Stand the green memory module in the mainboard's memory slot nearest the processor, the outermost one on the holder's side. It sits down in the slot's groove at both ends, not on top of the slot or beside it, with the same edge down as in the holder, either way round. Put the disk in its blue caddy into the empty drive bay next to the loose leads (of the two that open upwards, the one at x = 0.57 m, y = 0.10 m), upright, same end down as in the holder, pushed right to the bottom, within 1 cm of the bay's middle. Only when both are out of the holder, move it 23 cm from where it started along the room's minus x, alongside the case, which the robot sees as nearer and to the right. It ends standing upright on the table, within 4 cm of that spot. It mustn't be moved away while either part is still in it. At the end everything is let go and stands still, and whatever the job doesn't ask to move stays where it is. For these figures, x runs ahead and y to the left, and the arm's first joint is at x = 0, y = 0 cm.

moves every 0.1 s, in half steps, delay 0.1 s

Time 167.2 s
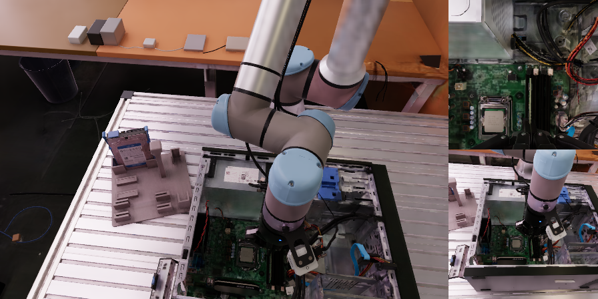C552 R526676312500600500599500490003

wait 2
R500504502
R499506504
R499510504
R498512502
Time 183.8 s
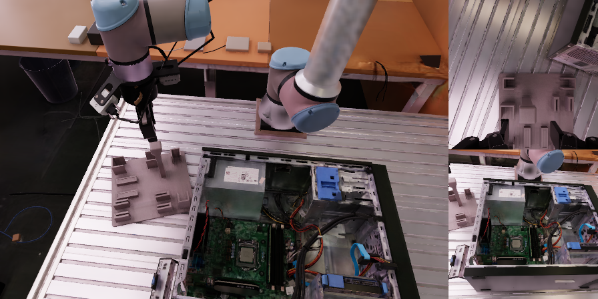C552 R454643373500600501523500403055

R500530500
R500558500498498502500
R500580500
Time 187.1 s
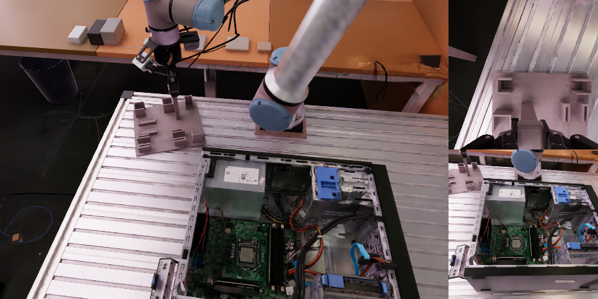C552 R459661431499600500524500403031

hold
R500500500500500500525
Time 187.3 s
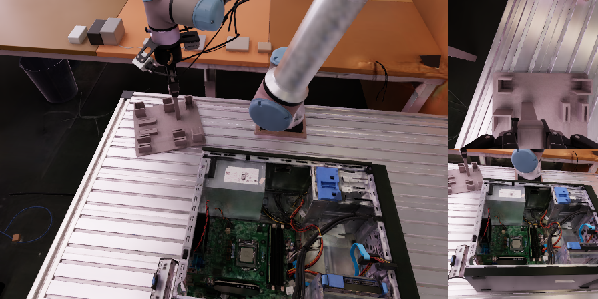C552 R459661431499600500524500403031

R500500500500500500525
R500480500500500500525
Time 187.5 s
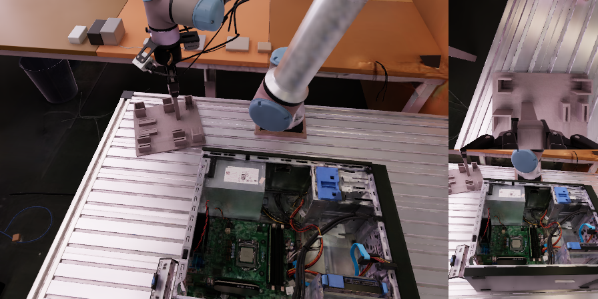C552 R459661431499600500524500403035

R500460500500500500516
R498434500
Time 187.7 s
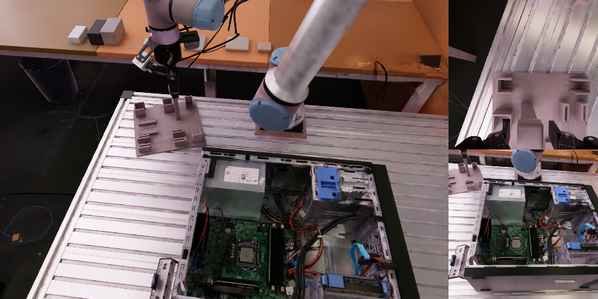C552 R459658431499600500524500403056

R500424500
R500426500
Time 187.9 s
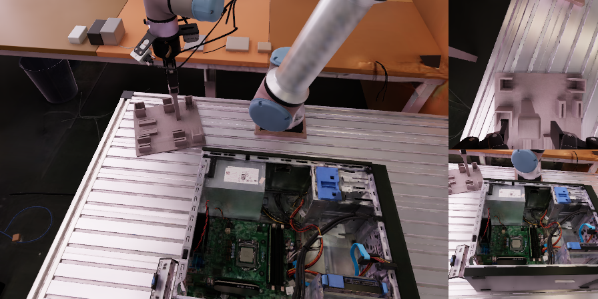C552 R458652431499600500524500403056

R500436500
R498464500
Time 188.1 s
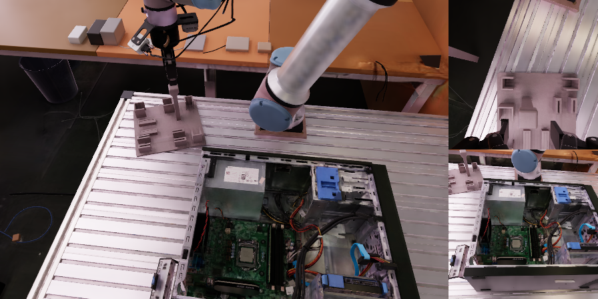C552 R459646430499600500524500403056

R498484500
hold
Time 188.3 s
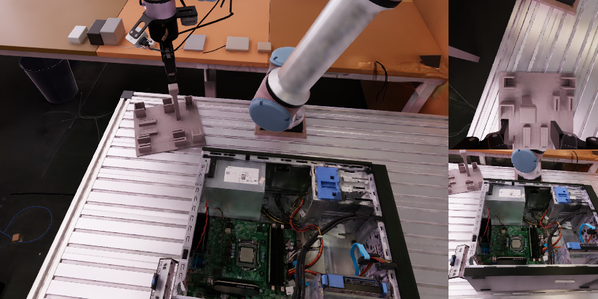C552 R458644431499600500524500403056

hold
hold
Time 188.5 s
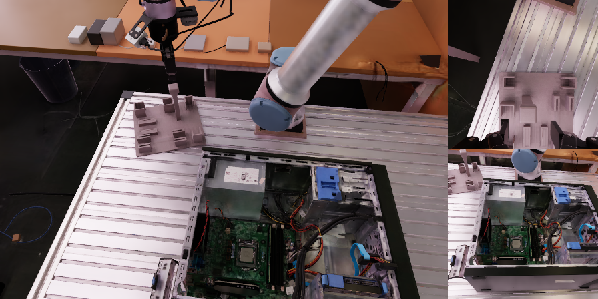C552 R458644431499600500524500403056

hold
hold
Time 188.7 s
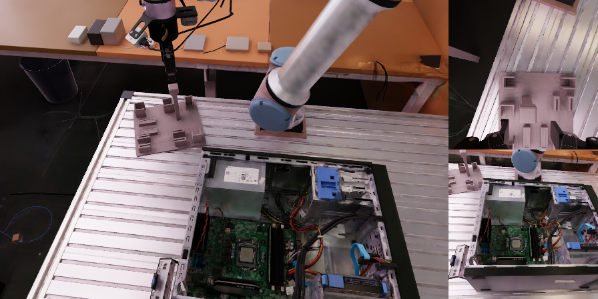C552 R458644431499600500524500403056

hold
hold
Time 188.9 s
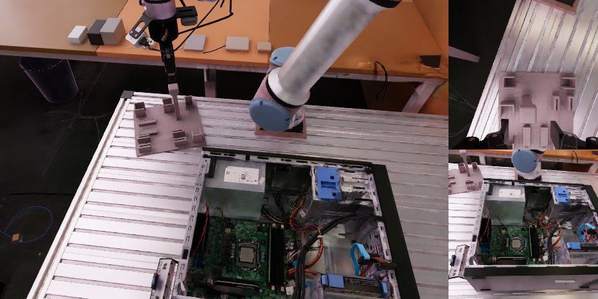C552 R458644431499600500524500403056

hold
hold
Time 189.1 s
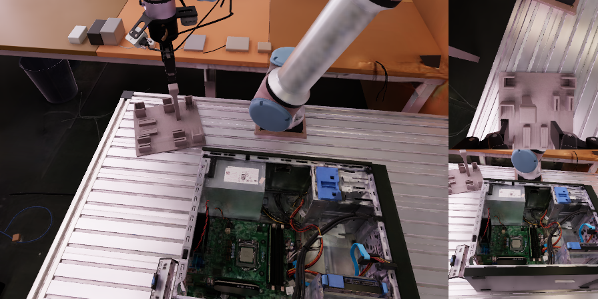C552 R458644431499600500524500403056

hold
hold
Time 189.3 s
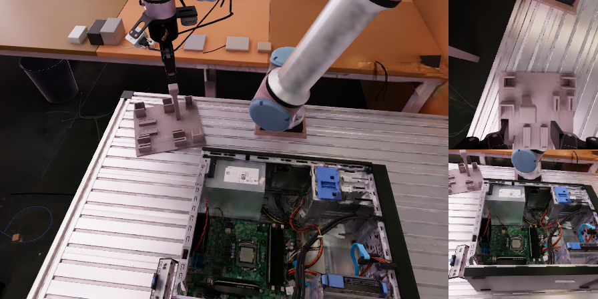C552 R458644431499600500524500403056

hold
hold
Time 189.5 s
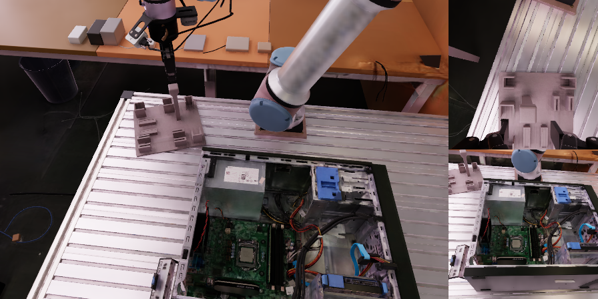C552 R458644431499600500524500403056

done
